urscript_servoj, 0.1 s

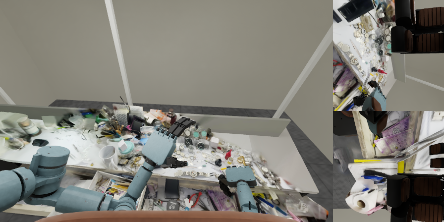R joints 105 -77 16 87 -46 -85 -108, 340 -322 41, -43 -19 -88, -73 65 21, 101, tips -76 -56 119, -104 -169 115, -81 -184 110, -14 -81 61, 5 -92 52. L joints -138 -101 17 74 76 -75 50, 396 -64 284, 25 -56 -79, 90 -18 41, 146, tips -81 47 121, -117 209 88, -92 222 83, -12 83 62, 8 92 53. Torso joints 299. Base. Camera 57 0 750, 78 1 -63, 1 -100 -1
servoj([1.8322, -1.3488, 0.2858, 1.5138, -0.8045, -1.4897, -1.8876]) # right
rq_move(77) # right
set_thumb([-0.076, -0.056, 0.119]) # right
set_index([-0.104, -0.169, 0.115]) # right
set_middle([-0.081, -0.184, 0.110]) # right
set_ring([-0.014, -0.081, 0.061]) # right
set_little([0.005, -0.092, 0.052]) # right
servoj([-2.4107, -1.7581, 0.2998, 1.2939, 1.3210, -1.3176, 0.8675]) # left
rq_move(2) # left
set_thumb([-0.081, 0.047, 0.121]) # left
set_index([-0.117, 0.209, 0.088]) # left
set_middle([-0.092, 0.222, 0.083]) # left
set_ring([-0.012, 0.083, 0.062]) # left
set_little([0.008, 0.092, 0.053]) # left
set_torso([0.299])
set_base([0.000, 0.000, 0.0000])

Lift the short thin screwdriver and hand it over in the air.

servoj([1.8325, -1.3506, 0.2857, 1.5045, -0.8044, -1.4865, -1.8825]) # right
rq_move(76) # right
set_ring([-0.014, -0.081, 0.062]) # right
set_little([0.005, -0.092, 0.053]) # right
rq_move(1) # left
set_index([-0.118, 0.209, 0.088]) # left
set_ring([-0.012, 0.082, 0.061]) # left
set_base([0.000, 0.000, 0.0003])
